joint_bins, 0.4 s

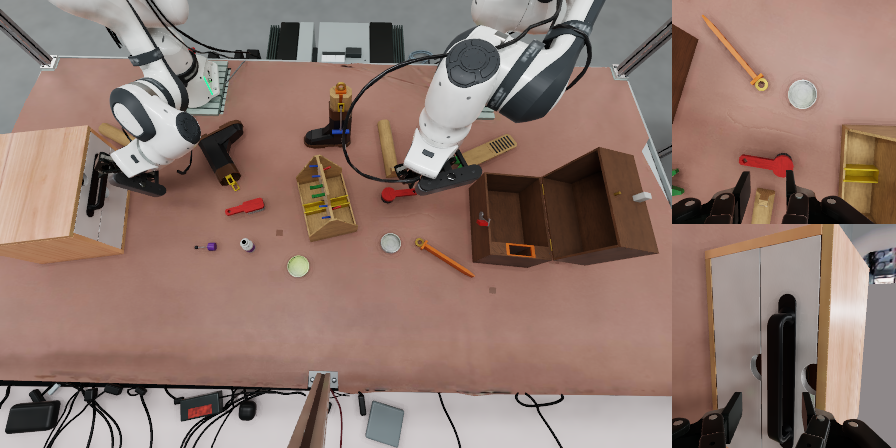R joints 1 5 16 -141 -65 109 53, 450 -607 187, 11 -85 -52, 7 -52 85, 54. L joints -11 8 -22 -109 6 115 -51, 499 227 285, 0 5 -100, 27 -96 -5, 33. Camera 836 32 936, -32 -1 -95, -2 100 0

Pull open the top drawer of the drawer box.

128 129 128 129 128 127 130 158 128 127 128 127 129 129 127 95
